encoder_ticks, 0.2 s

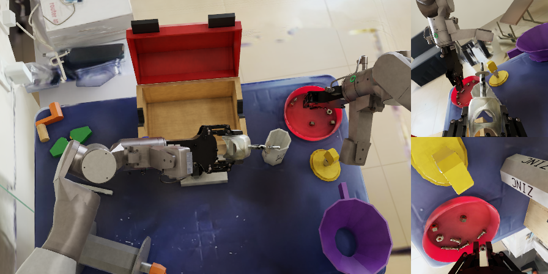R joints 78 47 -101 -60 -52 -49 11, 553 -272 58, 28 35 -89, 11 91 39, 10. L joints -30 15 36 -68 -2 -22 -61, 451 -86 137, 2 -97 -24, -89 9 -45, 48. Camera 153 12 988, 36 -5 -93, -14 -99 0
2933,2586,898,1361,1457,1493,2177,10,1704,2215,2454,1273,2029,1802,1359,48

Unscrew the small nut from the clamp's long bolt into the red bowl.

2918,2569,895,1386,1450,1499,2169,0,1704,2215,2454,1273,2029,1802,1359,29
